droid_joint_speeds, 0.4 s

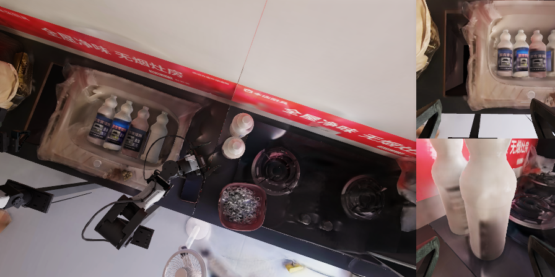R joints -20 112 41 62 30 4, 417 -465 117, 65 -75 -13, -76 -65 1, 98. L joints -15 78 97 -83 -7 -14, 280 177 295, 45 2 -89, 2 -100 -1, 98. Camera 375 -464 1123, 10 3 -99, 32 -95 0

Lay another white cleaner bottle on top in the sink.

[-0.14, 0.35, 0.48, -0.13, -0.14, -0.01, 0.00, 0.00, 0.00, 0.00, 0.00, 0.00, 0.00, 0.00]
